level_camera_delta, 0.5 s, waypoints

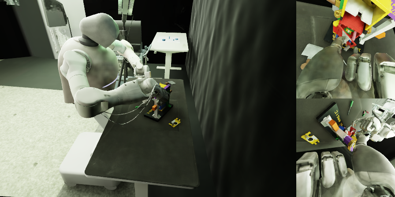R 64 616 973, -18 82 55, -95 -29 13, 94, tips -67 -41 197, -70 -153 196, -28 -79 96, -7 -84 89, 10 -90 78. L 27 697 1157, 76 38 -53, -64 32 -70, 41, tips -46 69 196, -45 119 196, -25 77 97, -6 79 93, 13 85 83. Camera 816, 0 53 85, 100 0 0

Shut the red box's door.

R500500500500500499501t500499500r500500500 L502499495501499501503t500500500i500499500m500500500r500500500l500500500
